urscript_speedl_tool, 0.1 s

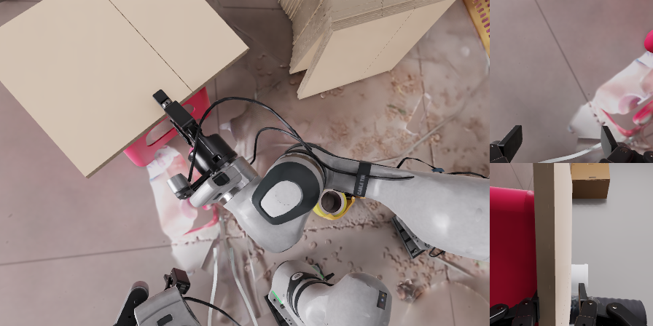R -67 535 170, -66 11 75, -8 -99 7, 42. L -74 622 -222, -26 96 5, 38 6 92, 89. Camera 921, 17 98 10, 99 -17 0

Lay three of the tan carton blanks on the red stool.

speedl(in_tool([0.001, -0.023, 0.000, 0.00, 0.04, -0.01]), a=5) # right
rq_move(58) # right
speedl(in_tool([0.000, 0.000, 0.000, 0.00, 0.00, 0.00]), a=5) # left
rq_move(2) # left
